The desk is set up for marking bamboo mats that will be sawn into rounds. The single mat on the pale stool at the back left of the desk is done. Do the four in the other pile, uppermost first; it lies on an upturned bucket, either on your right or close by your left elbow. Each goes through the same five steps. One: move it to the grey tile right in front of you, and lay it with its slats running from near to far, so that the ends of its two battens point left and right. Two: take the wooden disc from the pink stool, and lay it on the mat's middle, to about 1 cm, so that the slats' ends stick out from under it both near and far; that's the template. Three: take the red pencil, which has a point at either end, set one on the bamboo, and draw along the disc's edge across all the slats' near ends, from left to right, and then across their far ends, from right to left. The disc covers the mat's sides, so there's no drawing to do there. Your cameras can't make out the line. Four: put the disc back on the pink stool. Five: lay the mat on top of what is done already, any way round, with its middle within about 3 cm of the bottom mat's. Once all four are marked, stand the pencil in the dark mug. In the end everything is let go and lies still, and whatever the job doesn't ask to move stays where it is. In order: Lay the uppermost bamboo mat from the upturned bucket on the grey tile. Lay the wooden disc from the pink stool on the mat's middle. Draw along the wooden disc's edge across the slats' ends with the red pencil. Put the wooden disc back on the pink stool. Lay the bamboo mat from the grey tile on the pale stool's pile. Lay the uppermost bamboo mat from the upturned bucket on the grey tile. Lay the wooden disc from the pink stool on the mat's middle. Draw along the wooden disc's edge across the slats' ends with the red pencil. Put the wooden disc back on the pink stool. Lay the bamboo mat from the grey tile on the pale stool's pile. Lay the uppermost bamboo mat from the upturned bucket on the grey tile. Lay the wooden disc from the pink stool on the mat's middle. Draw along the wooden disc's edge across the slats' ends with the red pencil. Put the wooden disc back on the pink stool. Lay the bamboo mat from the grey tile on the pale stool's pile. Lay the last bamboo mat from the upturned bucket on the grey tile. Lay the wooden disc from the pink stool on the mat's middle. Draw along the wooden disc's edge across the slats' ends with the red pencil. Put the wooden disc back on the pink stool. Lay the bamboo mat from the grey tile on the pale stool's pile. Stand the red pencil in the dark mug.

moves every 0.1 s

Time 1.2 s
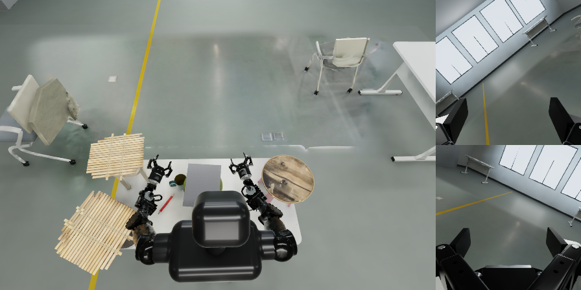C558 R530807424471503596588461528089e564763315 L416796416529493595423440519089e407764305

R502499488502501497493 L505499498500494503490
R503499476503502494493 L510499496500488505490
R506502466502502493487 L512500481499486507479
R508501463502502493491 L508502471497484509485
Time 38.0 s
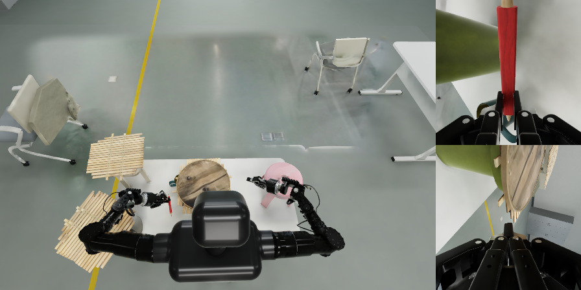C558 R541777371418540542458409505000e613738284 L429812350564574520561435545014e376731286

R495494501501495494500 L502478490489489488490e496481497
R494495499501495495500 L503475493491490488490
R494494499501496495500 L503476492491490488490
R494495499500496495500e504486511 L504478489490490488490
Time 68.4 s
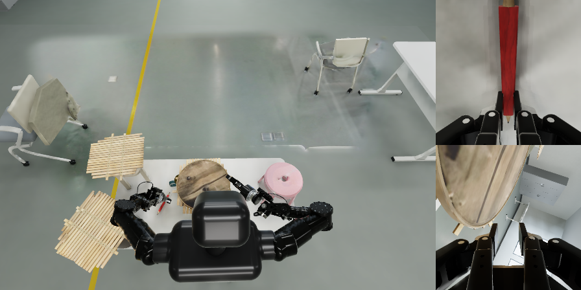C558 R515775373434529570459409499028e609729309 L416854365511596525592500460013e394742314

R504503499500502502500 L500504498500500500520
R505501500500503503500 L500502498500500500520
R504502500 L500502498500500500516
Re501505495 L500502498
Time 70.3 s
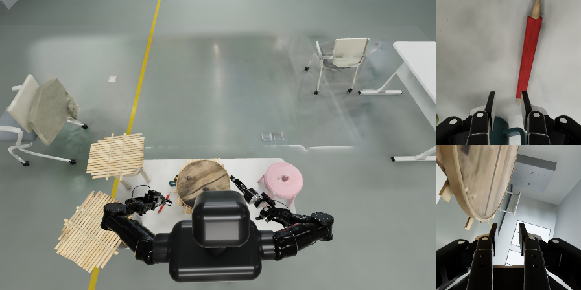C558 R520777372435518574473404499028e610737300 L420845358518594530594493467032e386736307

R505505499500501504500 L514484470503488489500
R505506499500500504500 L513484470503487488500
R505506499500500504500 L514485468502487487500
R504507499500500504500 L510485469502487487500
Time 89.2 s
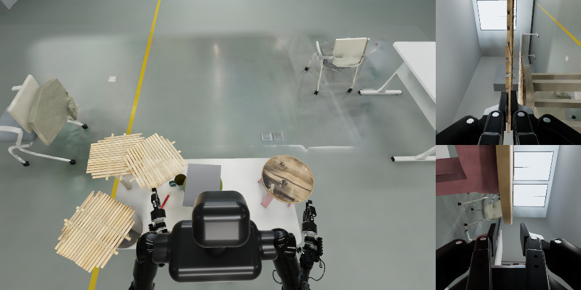C558 R629794344521505598501400505031e578757240 L409782359470495595502400496008e420766241

L468499517500492499494
L468499516500492499494
L468499516500492500494
L468499516500491500494
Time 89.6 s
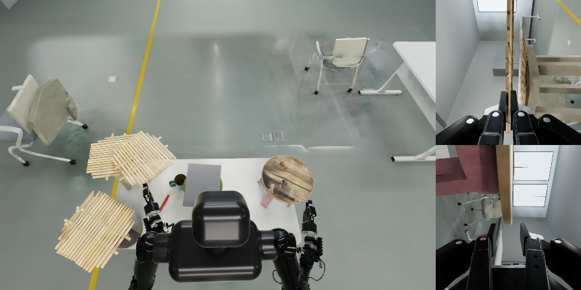C558 R629794344521505598501400505031e578757240 L396782365459495591502400496008e419770248

L468499516499491500494
L468498516499491500494
L467498516500491501494
L467498516500491501494
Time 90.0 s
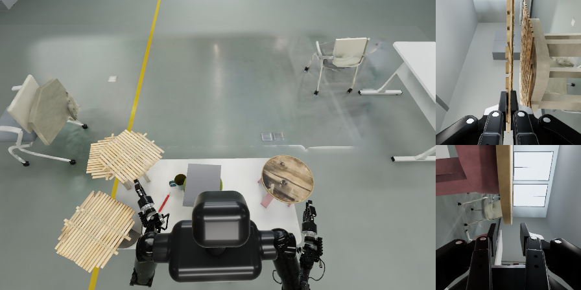C558 R629794344521505598501400505031e578757240 L382781370447496585502400497008e418773256

L468498517499491500494
L468498517499491499494e505508527
L467499516499490499494e506508528
L478511512499493498494
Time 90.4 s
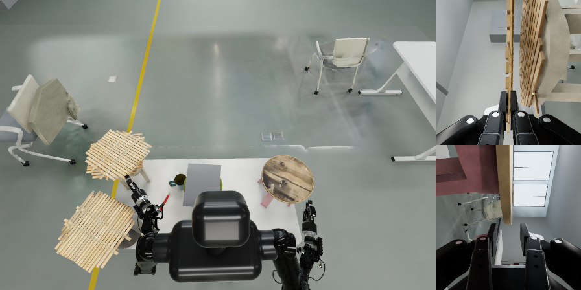C558 R629794344521505598501400505031e578757240 L369781376437498577502400499008e418776266

L486518509499495499494
L493515504
L498511502
L500512501
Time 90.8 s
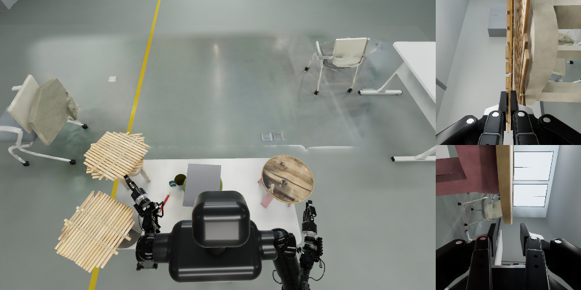C558 R629794344521505598501400505031e578757240 L366786377434498575502400499008e420777270

L500511500499500499516
L500506500499500499516
L500504499499500499513
L500503499
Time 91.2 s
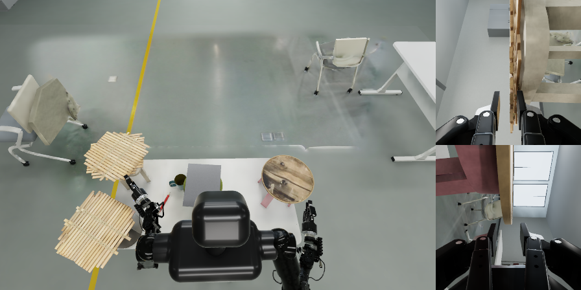C558 R629794344521505598501400505031e578757240 L366787378434498575501400499022e420777271

L500503499
L499504499
L499503499
L504503496
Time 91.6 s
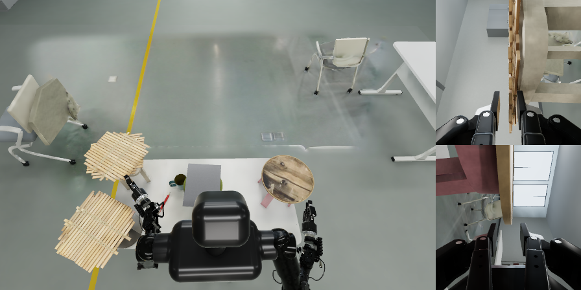C558 R629794344521505598501400505031e578757240 L366788377434499575501400499022e420777271

L509502494
L511501494
L507501496
L505500497
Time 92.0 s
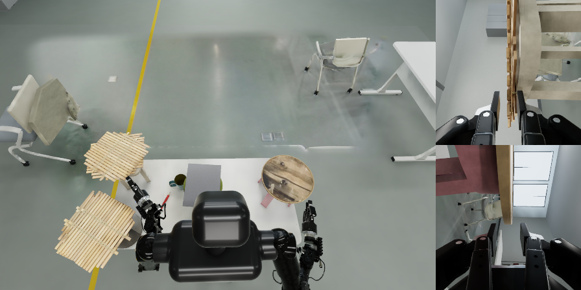C558 R629794344521505598501400505031e578757240 L369788375434499575501400500022e422777269

L506498497
L508498497
L508499496
L506500497
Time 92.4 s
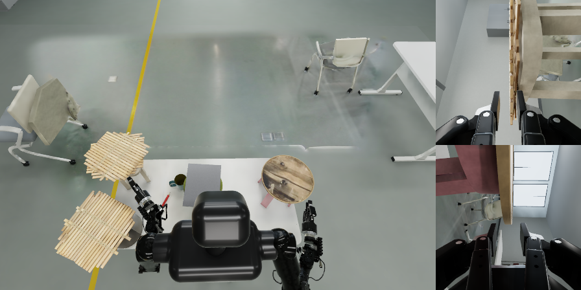C558 R629794344521505598501400505031e578757240 L372787374434499575501400500022e423777267

L503500498
L502500499
Le505501500
hold
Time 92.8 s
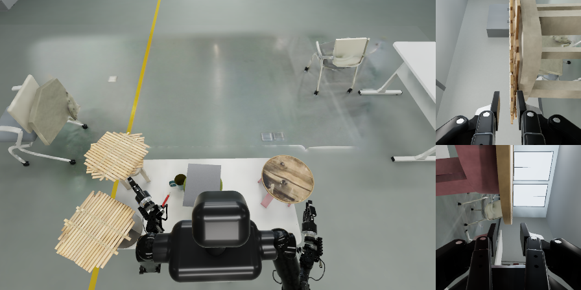C558 R629794344521505598501400505031e578757240 L372787374434499575501400500022e423777267

hold
hold
hold
L502492493500502500500
L503484485501504500500
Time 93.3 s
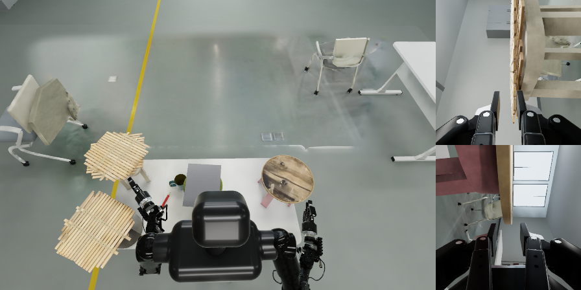C558 R629794344521505598501400505031e578757240 L373786373435500576500400499022e424777266

L503479478501505500500
L504479475501505499500
L504478474501505499500
L503479473500505499500
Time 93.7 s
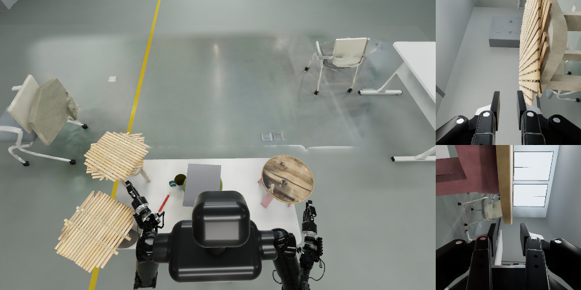C558 R629794344521505598501400505031e578757240 L375777365441498581498400497022e421773253

L503481471500505500505
L503484469500505501505
L503488467500504501505
L503491465499503501500
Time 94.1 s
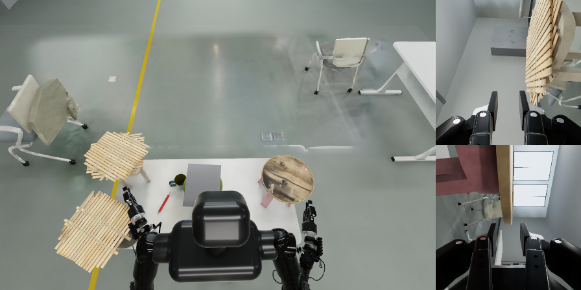C558 R629794344521505598501400505031e578757240 L377770353447497585498400496027e421765239

L503497464498503501500
L503500464498503501500
L503504464e499466471
L502506463498500500500e499465475
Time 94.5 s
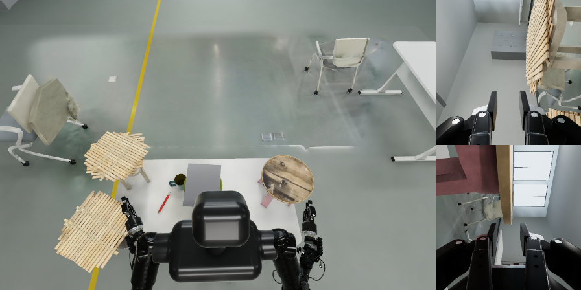C558 R629794344521505598501400505031e578757240 L379768339450497587498400496028e423753226

L504509465496500500500
L505510465496499500500
L505511465496498499500
L505512465495497498500
